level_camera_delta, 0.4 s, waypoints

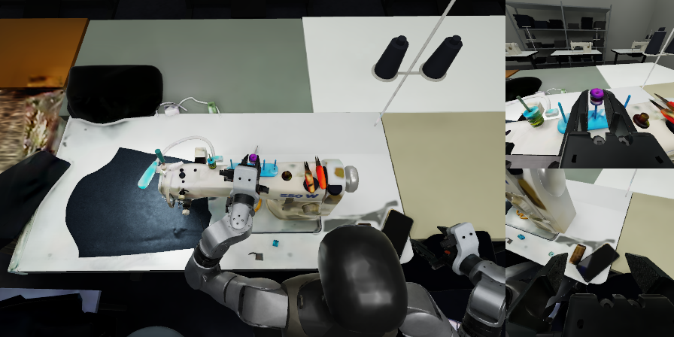R 436 753 185, -32 61 72, 93 5 37, 82. L -2 641 347, 17 10 98, 99 0 -17, 19. Camera 937, 0 90 45, 100 0 0

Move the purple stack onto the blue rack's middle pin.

L500502500500500500488
